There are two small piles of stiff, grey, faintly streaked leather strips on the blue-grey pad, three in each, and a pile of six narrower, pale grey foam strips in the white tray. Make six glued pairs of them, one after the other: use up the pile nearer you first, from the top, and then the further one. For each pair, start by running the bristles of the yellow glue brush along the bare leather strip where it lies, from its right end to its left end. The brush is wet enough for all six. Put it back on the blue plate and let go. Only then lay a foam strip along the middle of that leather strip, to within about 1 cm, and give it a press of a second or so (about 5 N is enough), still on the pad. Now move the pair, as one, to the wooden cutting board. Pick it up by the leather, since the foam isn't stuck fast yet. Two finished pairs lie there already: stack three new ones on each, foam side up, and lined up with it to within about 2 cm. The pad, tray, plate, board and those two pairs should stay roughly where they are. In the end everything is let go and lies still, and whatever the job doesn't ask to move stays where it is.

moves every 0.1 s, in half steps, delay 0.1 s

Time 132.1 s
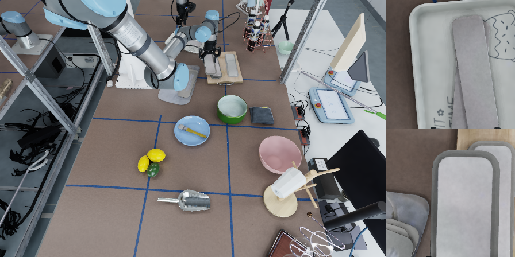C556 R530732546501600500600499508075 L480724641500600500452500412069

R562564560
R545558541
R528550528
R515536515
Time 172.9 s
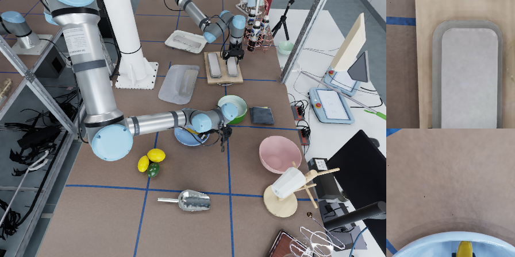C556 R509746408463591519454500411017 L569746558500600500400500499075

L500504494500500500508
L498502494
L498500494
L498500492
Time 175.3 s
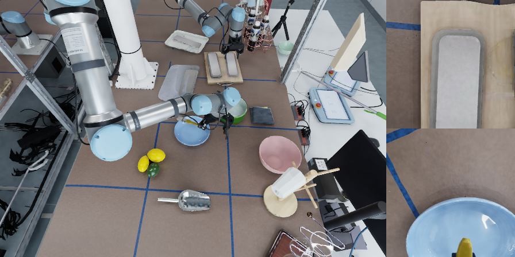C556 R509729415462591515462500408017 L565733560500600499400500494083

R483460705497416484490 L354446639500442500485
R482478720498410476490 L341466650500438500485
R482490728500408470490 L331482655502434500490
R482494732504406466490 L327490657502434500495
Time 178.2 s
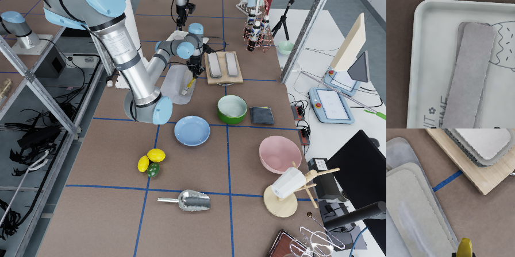C556 R504727505500600500577500436017 L480725638500600500466500406068

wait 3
R501506510500498500490
R501512522500494500490
R502520538500490500490
R503528550500486500490
R503530544500488500490
R502532534500490500490
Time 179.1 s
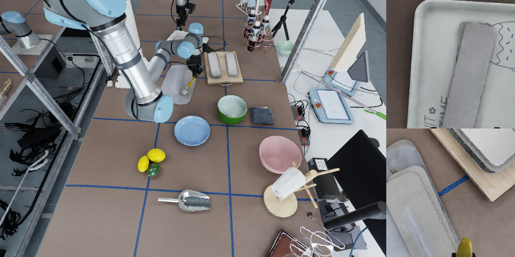C556 R504730509500600500579500439017 L480725638500600500466500406068

R502530524500494500490
R501528516
R504520528
R509514544
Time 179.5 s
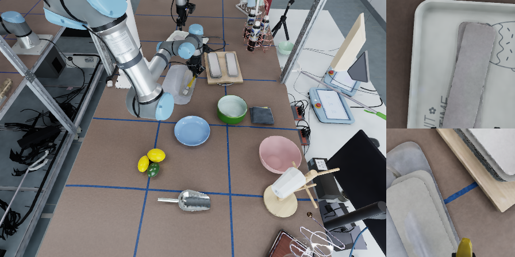C556 R504733512500600500581500441017 L480725638500600500467500406068

R512510565
R517506583
R518506595
R520504601
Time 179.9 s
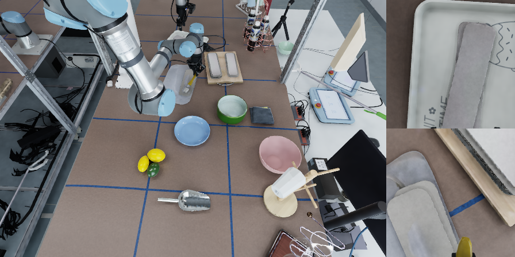C556 R505735519500600500581500442017 L480725638500600500466500406068

R521504605
R521504607
R521504607
R521504607
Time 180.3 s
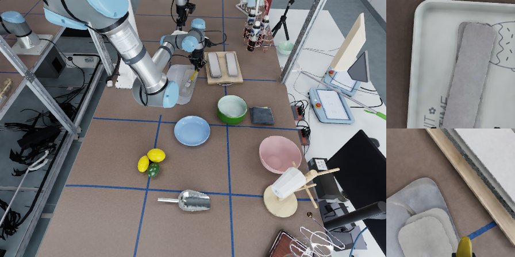C556 R508735531500600500581500442017 L480725638500600500466500406068

R521502609
R521502609
R521502609
R521502609
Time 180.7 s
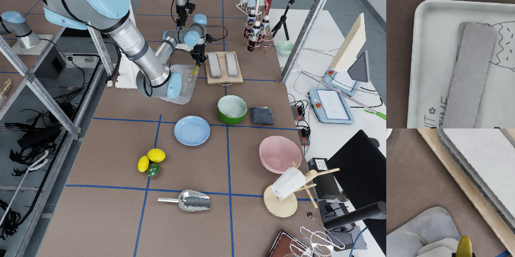C556 R510736544500600500581500442017 L480725638500600500466500406068

R521502609
R521502607
R521504607
R521504607
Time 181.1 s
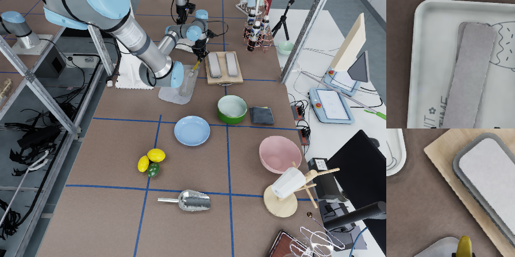C556 R513736557500600500581500442017 L480725638500600500466500406068

R519502605
R518498603
R514474571500504500490
R512450539500506500490
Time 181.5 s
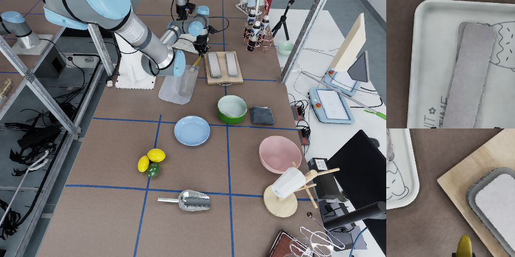C556 R515736570500600500581500442017 L480725638500600500466500406068

R507432480498516500490
R503420428498524500490
R504432370496536502490
R499456322492544504490
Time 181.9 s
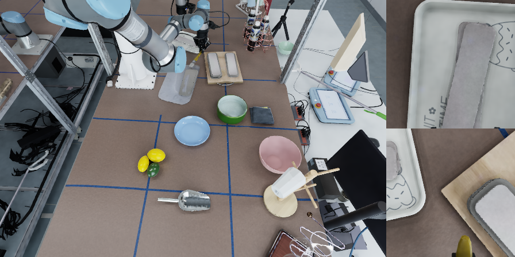C556 R516729571500600500578500438017 L480725638500600500466500406068

R495474294489550511490
R494486276485554517490
R491492268481556523490
R491496264480558527490
